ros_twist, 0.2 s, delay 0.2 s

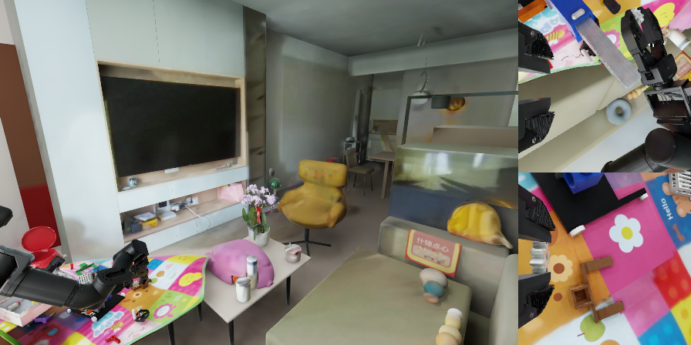R 518 -124 92, 12 48 -87, 89 -44 -12, 35. L 289 -20 178, 27 -94 -22, -54 -34 77, 28. Camera -243 -1218 1021, 89 39 -24, 41 -91 0

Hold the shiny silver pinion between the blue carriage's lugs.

right_twist: {linear: {x: -0.043, y: 0.032, z: 0.066}, angular: {x: 0.23, y: -0.05, z: 0.13}}
right_gripper: {position: 0.000}
left_twist: {linear: {x: 0.021, y: 0.013, z: 0.035}, angular: {x: -0.21, y: 0.14, z: -0.05}}
left_gripper: {position: 0.027}
